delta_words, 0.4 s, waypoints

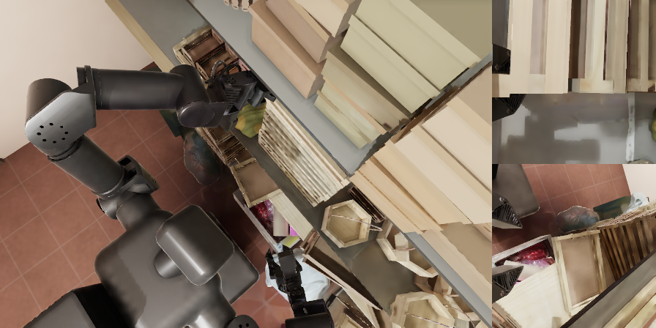R 113 1111 -3, -15 81 57, 97 0 26, 46. L 115 745 472, 68 53 51, -62 4 79, 17. Camera 1531, 0 96 28, 100 0 0

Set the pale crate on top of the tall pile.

R right 0 open 1 L right 4 down 7 away 5 tipaway 0 close 17
